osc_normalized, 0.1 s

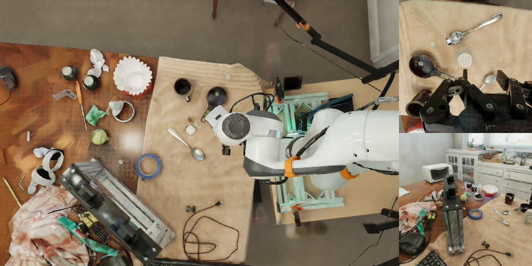R 304 -79 179, -1 1 -100, 17 98 0, 61. Camera 401 -13 1252, 0 -8 -100, -100 9 -1

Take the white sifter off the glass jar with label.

[-0.006, -0.011, -0.014, -0.001, 0.002, -0.005, -0.39]
